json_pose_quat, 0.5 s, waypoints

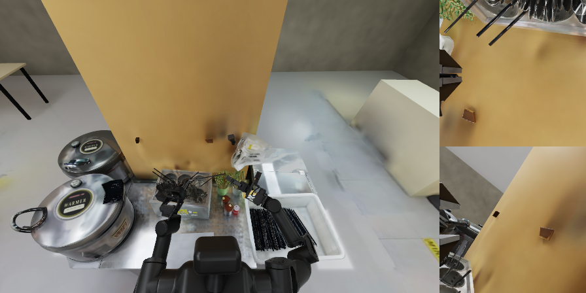R 529 -76 421, 49 86 14, 50 -15 -85, 31. L 535 180 376, 93 -34 -10, 19 23 95, 5. Camera -83 8 1317, 70 -2 -71, 0 -100 3
{"right": {"position": [0.529, -0.076, 0.421], "rotation": [0.651, -0.657, -0.005, -0.380], "gripper": 0.031}, "left": {"position": [0.535, 0.180, 0.376], "rotation": [0.599, 0.542, 0.506, 0.302], "gripper": 0.005}}

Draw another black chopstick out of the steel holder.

{"right": {"position": [0.532, -0.072, 0.421], "rotation": [0.651, -0.657, -0.004, -0.380], "gripper": 0.032}, "left": {"position": [0.534, 0.177, 0.376], "rotation": [0.602, 0.543, 0.502, 0.302], "gripper": 0.000}}
